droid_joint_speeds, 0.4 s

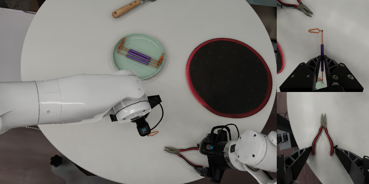R joints -106 -22 74 -117 3 34 51, 265 -229 14, 9 32 -94, 97 -26 0, 72. L joints 9 -73 20 -90 10 8 -56, 396 -43 53, 13 -15 -98, -34 92 -19, 7. Camera 148 0 865, 36 -5 -93, -2 -100 5

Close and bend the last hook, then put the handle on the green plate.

[0.00, 0.00, 0.00, 0.00, 0.00, 0.00, 0.00, 0.33, 0.17, -0.03, -0.23, 0.39, -0.03, 0.15, 0.06, 1.00]
